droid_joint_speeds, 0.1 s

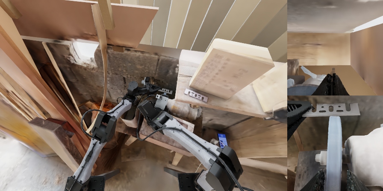R joints 42 105 81 -37 49 50, 403 -124 164, 74 -36 -57, -41 -91 5, 25. L joints -28 160 127 38 53 -94, 538 -128 139, 15 -99 5, 1 5 100, 4. Camera 110 -3 785, 50 -2 -87, -2 -100 1

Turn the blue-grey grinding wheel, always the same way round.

[-0.14, 0.19, 0.29, 0.26, 0.02, -0.32, 0.58, 0.00, 0.00, 0.01, 0.00, 0.00, 0.00, 1.00]
